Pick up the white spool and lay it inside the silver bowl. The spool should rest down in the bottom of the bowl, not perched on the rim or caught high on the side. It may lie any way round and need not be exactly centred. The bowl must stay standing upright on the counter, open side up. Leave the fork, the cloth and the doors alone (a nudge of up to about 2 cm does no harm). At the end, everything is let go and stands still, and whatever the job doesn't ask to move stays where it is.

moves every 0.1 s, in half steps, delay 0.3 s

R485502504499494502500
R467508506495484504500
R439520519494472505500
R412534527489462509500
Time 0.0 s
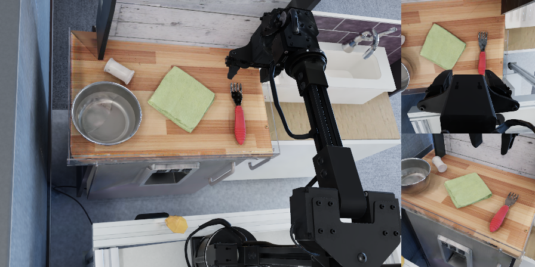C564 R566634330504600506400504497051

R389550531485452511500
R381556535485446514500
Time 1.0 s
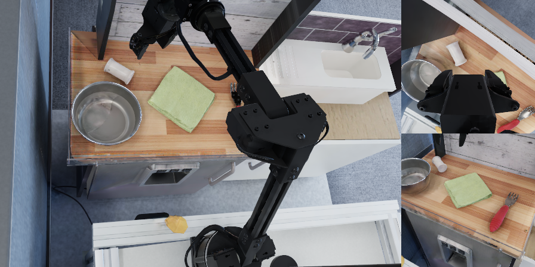C564 R525651345485599491425483436051

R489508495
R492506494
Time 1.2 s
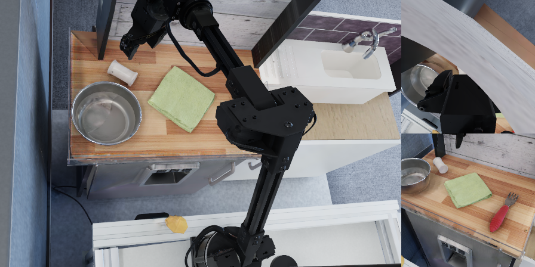C564 R522654346484598490428482433051

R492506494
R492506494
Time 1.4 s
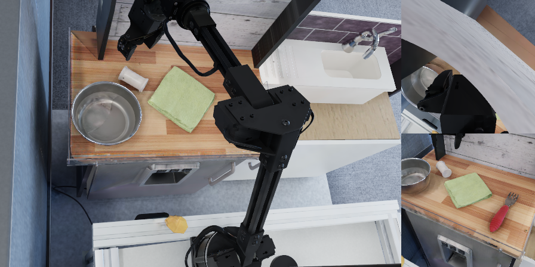C564 R521654346484598489429481432051

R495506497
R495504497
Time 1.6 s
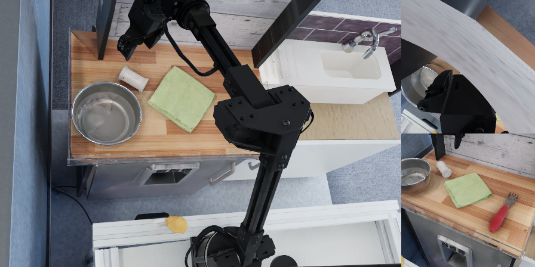C564 R521654346484598489429481432051

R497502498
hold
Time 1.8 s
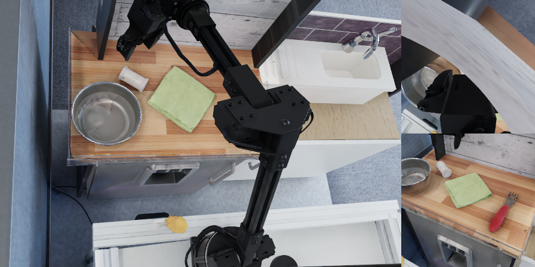C564 R521654346483598489430480432051

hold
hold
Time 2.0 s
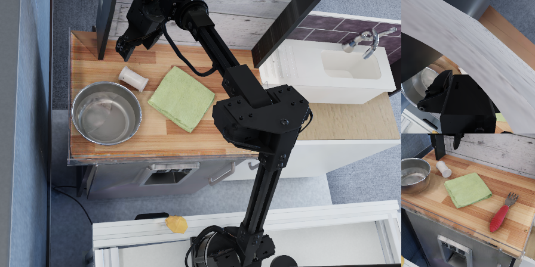C564 R520655345483598488430480431051

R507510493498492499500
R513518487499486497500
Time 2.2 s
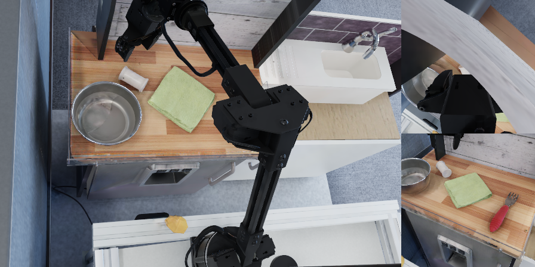C564 R520655345483598488430480431051

R523532477498480496500
R531544473498474496500
R522546479498482496500
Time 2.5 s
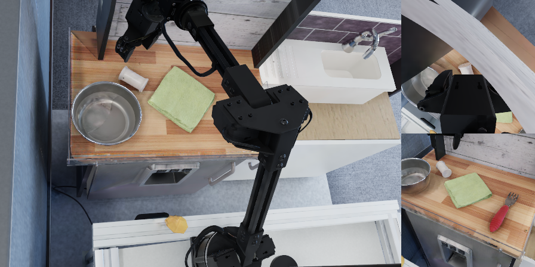C564 R520655345484598488433480428051

R509546487499490497500
R504542491499494497500
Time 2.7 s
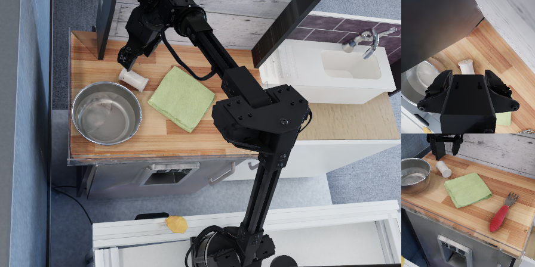C564 R522660342486598485440479422051

R506540492
R502530494
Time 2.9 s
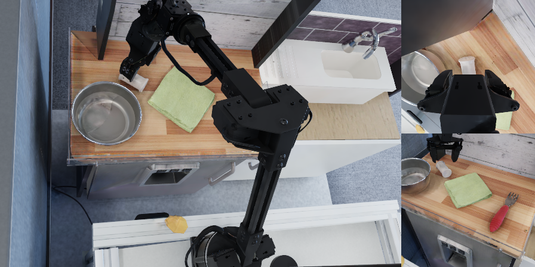C564 R523663340487598484445479419051

R502524494
R502516497501500498460
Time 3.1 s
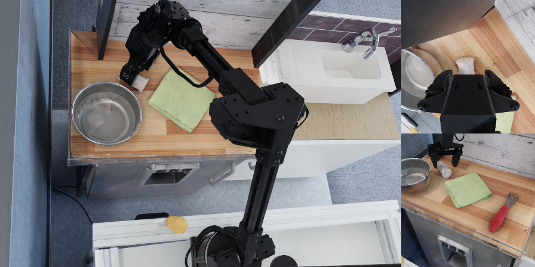C564 R523667340487598483446479419051

R502508497501500498460
R503504499501498498463
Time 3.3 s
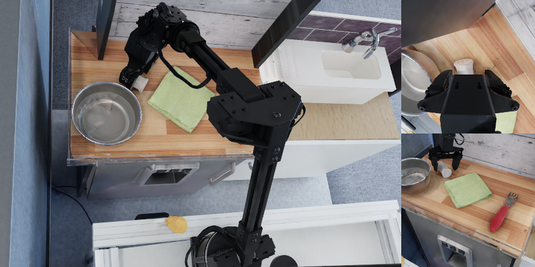C564 R523669340488598483445479419051

R503504499501498498476
R503504499501500498476
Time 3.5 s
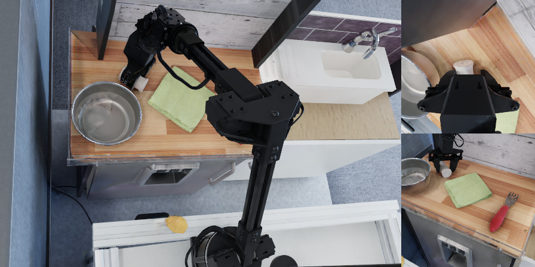C564 R523671339488598483445479419031

R504504498501500498476
hold
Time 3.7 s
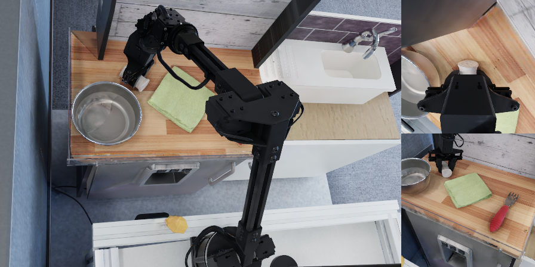C564 R523671339488598483446479419024

hold
hold
hold
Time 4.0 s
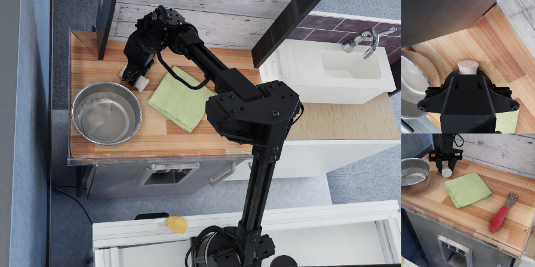C564 R523671339488598484446480419024

R502484501
R502464504
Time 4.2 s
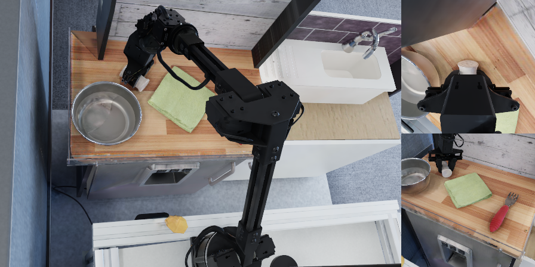C564 R523671339488598484446480419024

R499426497503494499490
R497394491507490497490
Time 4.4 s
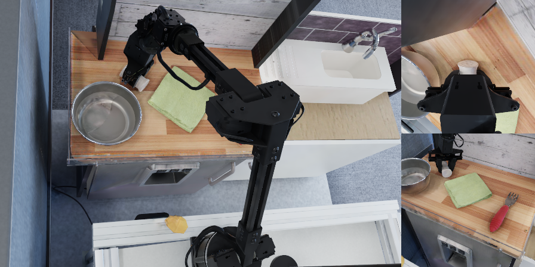C564 R523671339488598484446480419024

R479390467519482496490
R461406440525474495490
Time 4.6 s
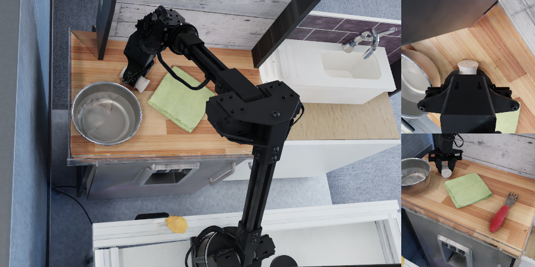C564 R523671339488598483446479419024

R449446415523472491490
R446480405523472491490
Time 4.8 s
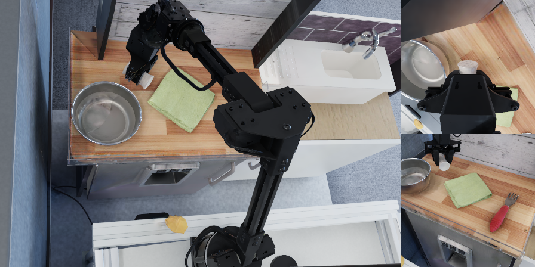C564 R524663337490598482448480417024

R460500427515480496490
R474504453508486498490
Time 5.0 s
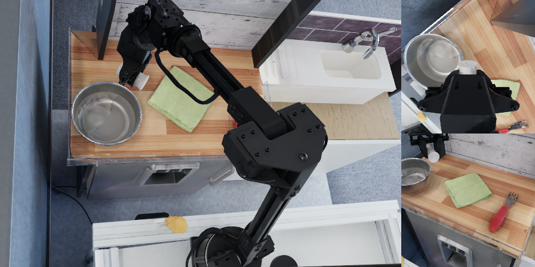C564 R519653329495599491456489411024

R486498481506494499490
R497492498
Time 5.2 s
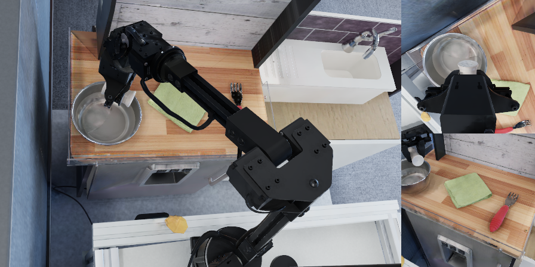C564 R514654320499600496464496407024

R499488504
R499488504
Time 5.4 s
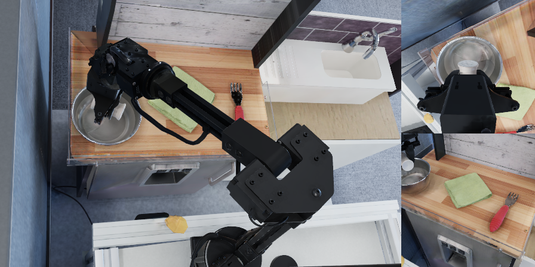C564 R511655316500600498468498405024

R499488504
R499490504
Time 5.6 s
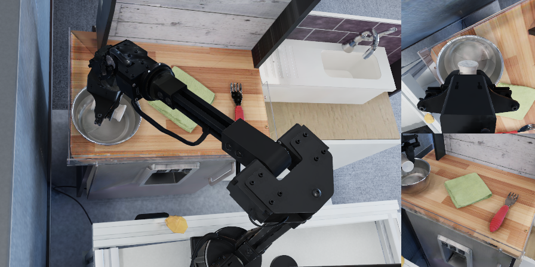C564 R512656316500600497468498405024

R498492503
R498494503
R499496502
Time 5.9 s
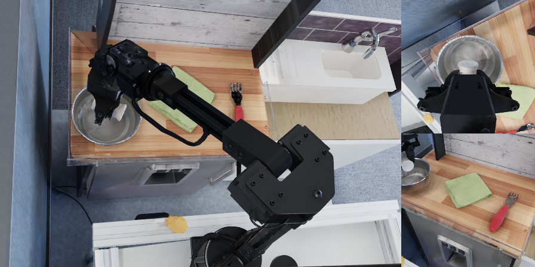C564 R512655316500600498468498405024

hold
hold
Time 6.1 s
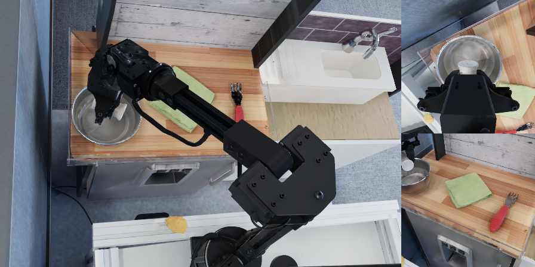C564 R512655316500600499467499405024

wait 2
R500512500
R501526498
R500548500
R503566495
R505568493
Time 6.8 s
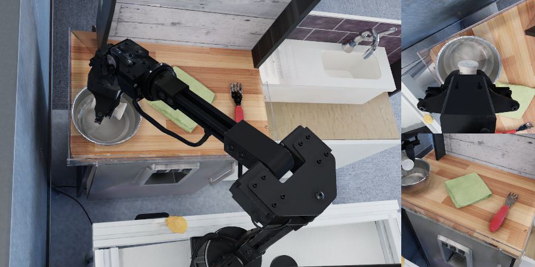C564 R511655316499600500467500405024

R505558493
R503544495
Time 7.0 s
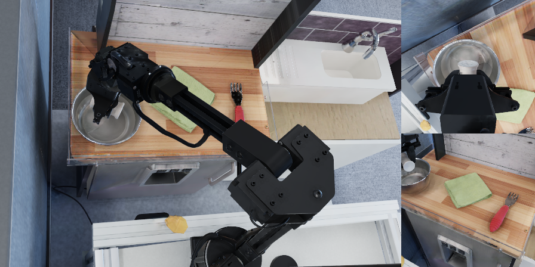C564 R511658317497600502467501406024

R505536493
R503524495497500498516
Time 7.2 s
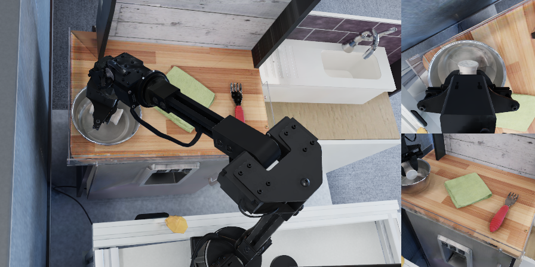C564 R511664317498600502467501406024

R503514495497500498516
R501510496498500499513
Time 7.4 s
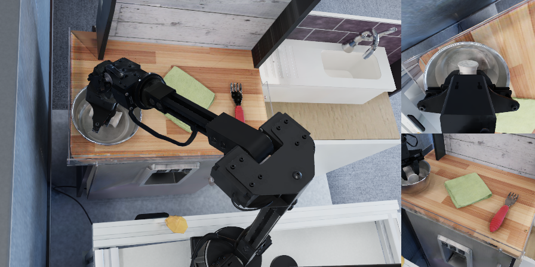C564 R511667317498600502467501406024

R501510496
R502508497
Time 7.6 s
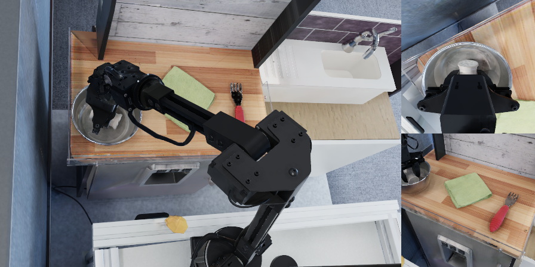C564 R511668317499600501467501406026

R502508497
R501504498
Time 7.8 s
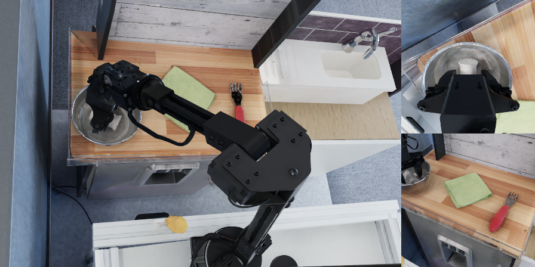C564 R511668317498600502467501406039

hold
hold
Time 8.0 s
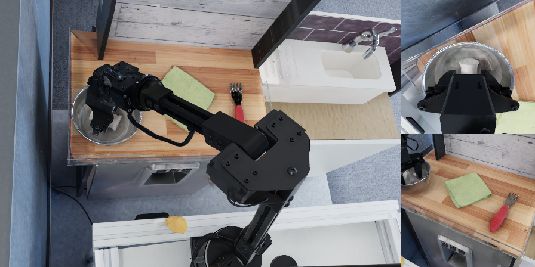C564 R511669316499600501467501406039

hold
hold
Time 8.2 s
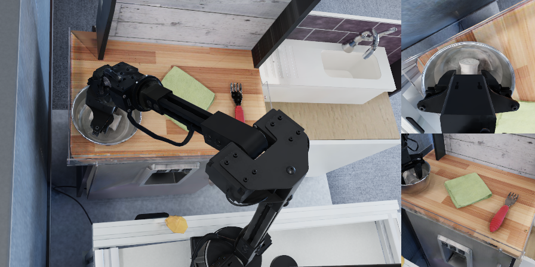C564 R511669316499600501467500406039

R500480500
R500460500
R500422500500500500507
R499390502502500501506
R493398507505500506509
R494424508505500503506
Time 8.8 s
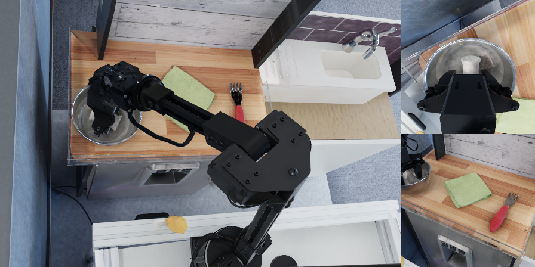C564 R512667315501600498467499406040

R499458504
R499478504
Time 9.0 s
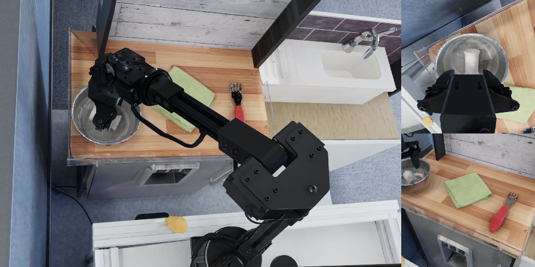C564 R512657315501600498467499405046

R502486501
R502488501
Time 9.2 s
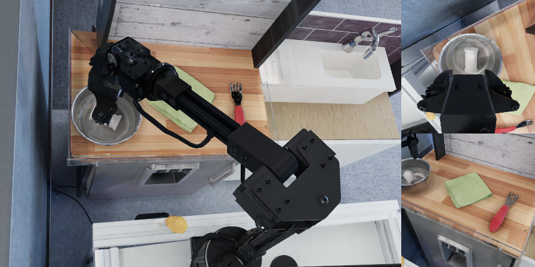C564 R512652315500600499467499405050

R499490502
R499494502
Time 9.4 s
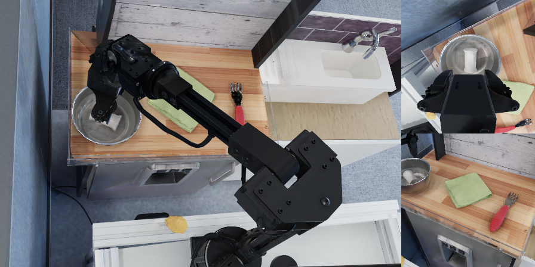C564 R512651315500600499467499405050

hold
hold
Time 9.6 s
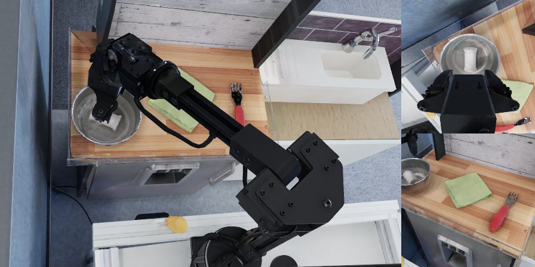C564 R512650316500600499468499405050

hold
hold
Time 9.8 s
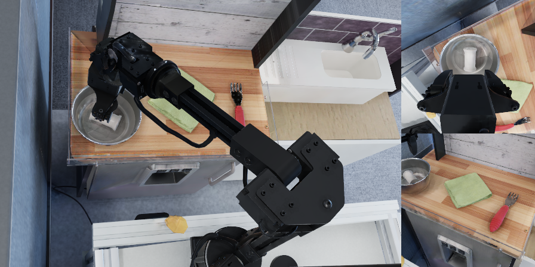C564 R512650316500600499467499405050

hold
hold
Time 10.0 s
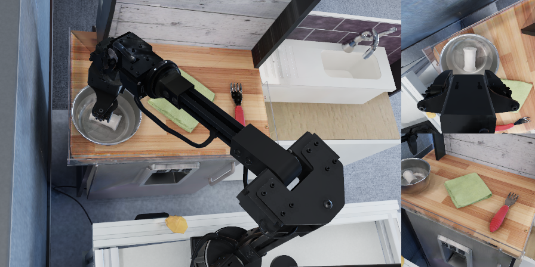C564 R512650316500600499467499405050

hold
hold
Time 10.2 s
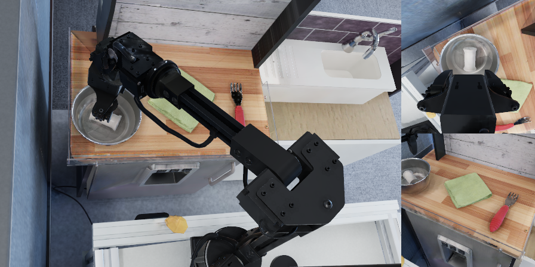C564 R512650316500600499467499405050

hold
hold
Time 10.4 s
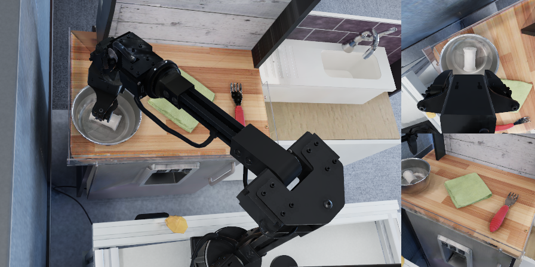C564 R512650316500600499467500405050

hold
hold
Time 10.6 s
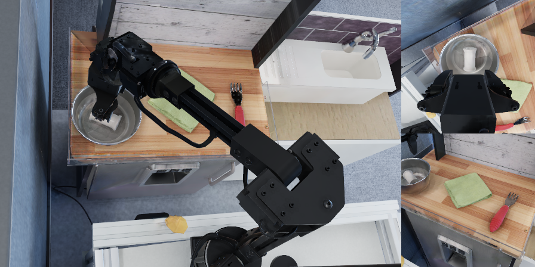C564 R512650316500600499467500405050

hold
hold
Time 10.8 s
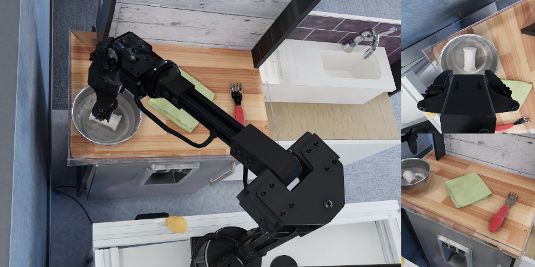C564 R512650316500600500467500405050

done
